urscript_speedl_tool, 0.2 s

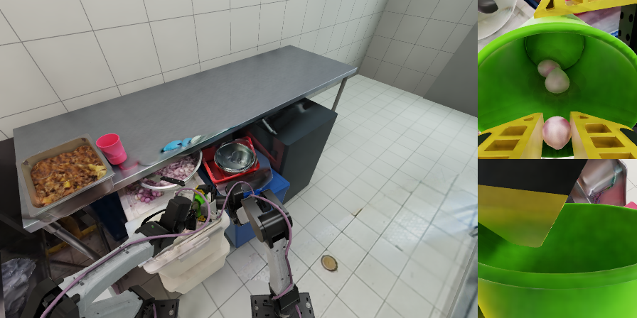R -173 736 466, -100 5 0, -4 -82 57, 90. L -184 722 418, 10 66 74, 99 0 -12, 19. Camera 877, 1 71 70, 100 -1 0

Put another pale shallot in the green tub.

speedl(in_tool([0.000, 0.000, 0.000, 0.00, 0.00, 0.00]), a=5) # right
rq_move(123) # right
speedl(in_tool([0.000, 0.000, 0.000, 0.00, 0.00, 0.00]), a=5) # left
rq_move(216) # left
